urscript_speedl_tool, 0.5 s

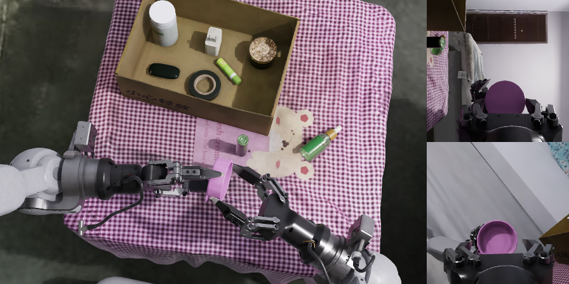R 14 985 246, -83 -27 49, 28 56 78, 88. L 8 983 248, 100 -8 -3, -8 -100 0, 69. Camera 1172, 0 95 30, 100 0 0

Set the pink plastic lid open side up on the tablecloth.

speedl(in_tool([0.000, 0.001, 0.000, -0.02, 0.01, 0.00]), a=5) # right
rq_move(95) # right
speedl(in_tool([0.002, 0.000, -0.001, 0.00, 0.00, 0.00]), a=5) # left
rq_move(95) # left
